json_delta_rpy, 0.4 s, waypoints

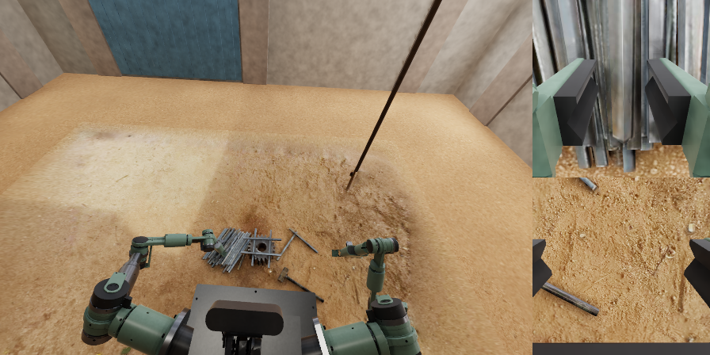R 407 -445 297, 28 1 -96, 1 -100 -1, 75. L 481 259 42, 11 -6 -99, -49 -87 0, 30. Camera -87 -33 1422, 67 2 -74, 6 -100 3

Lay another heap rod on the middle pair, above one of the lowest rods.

{"right": {"position": {"x": 0.2, "y": -0.8, "z": 0.3}, "rotation": {"roll": -0.1, "pitch": 0.0, "yaw": -0.1}}, "left": {"position": {"x": 0.5, "y": -0.5, "z": 0.5}, "rotation": {"roll": 0.3, "pitch": 0.0, "yaw": 0.0}, "grip": 0.00}}
